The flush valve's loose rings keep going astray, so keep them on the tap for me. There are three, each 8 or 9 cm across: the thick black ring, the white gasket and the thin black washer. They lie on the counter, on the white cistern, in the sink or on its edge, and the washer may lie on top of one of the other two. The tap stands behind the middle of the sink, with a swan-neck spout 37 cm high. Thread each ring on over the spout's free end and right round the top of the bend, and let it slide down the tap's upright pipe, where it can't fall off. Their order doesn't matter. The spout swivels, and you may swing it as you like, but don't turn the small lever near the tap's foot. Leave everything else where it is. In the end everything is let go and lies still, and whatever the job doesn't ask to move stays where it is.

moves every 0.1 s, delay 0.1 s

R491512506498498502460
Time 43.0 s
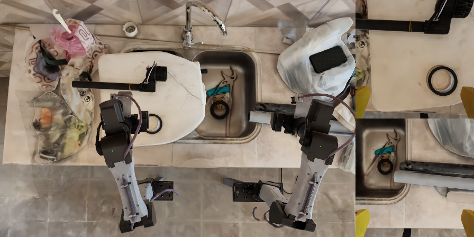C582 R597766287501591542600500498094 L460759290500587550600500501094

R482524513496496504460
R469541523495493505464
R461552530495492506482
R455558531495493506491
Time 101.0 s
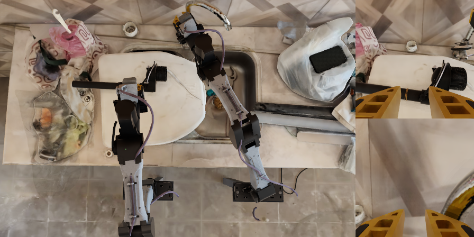C582 R503774384455510589586479546020 L463757314493548588600500508028

R518450438507500503500
R521451430507499504500
R520464437505500503500
R518475448504500502500
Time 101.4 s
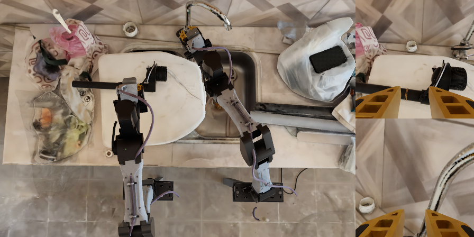C582 R510768367454507589586479546020 L463757314493548588600500508028

R511483468503500501500
R505486482
R501482489503501502500
R501480490504501502500
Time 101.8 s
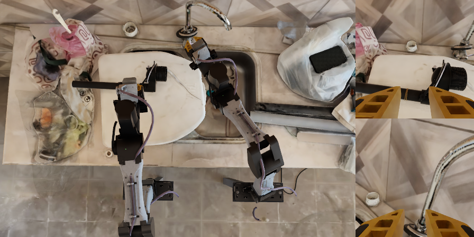C582 R513768359454508588586479547020 L463757314493548588600500508028

R501479490504501502500
R501479490504501502500
R500480492504500502500
R500485494503500502500
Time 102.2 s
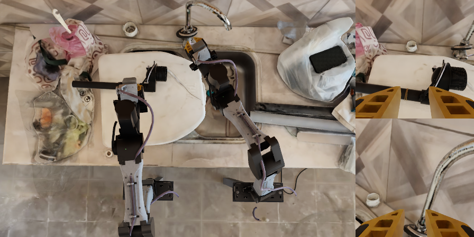C582 R513765357454506589586479546020 L463757314493548588600500508028

R501495498
R500502500
R500505501
R499503501
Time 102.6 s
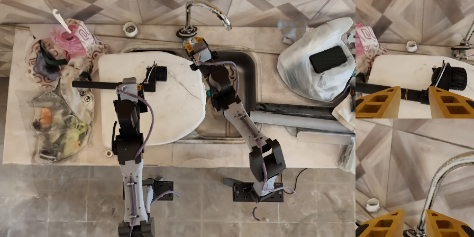C582 R513762356454503589587479545020 L463757314493548588600500508028

R499503501
R499503501
R499503501
R499503501
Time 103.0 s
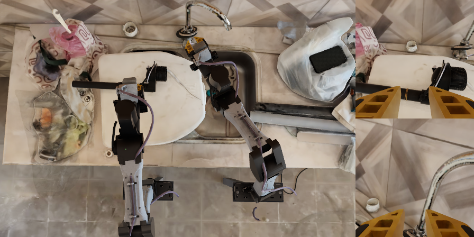C582 R513762356454503589587479545020 L463757314493548588600500508028

R499502500
R499502500
R500502500
R500502501
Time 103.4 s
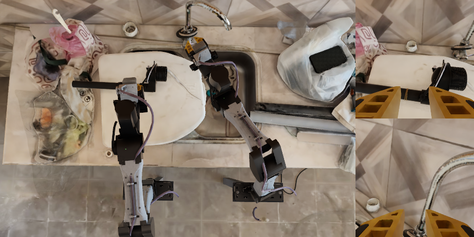C582 R513762356454503589587479545020 L463757314493548588600500508028

R500502501
R500502501
R500502501
R500502501
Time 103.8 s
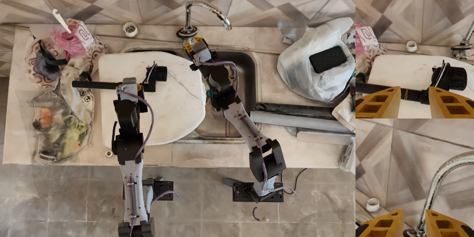C582 R513762356454503589587479545020 L463757314493548588600500508028

R500502501
R500502501
R500502501
R500502501
hold
R500502501
done
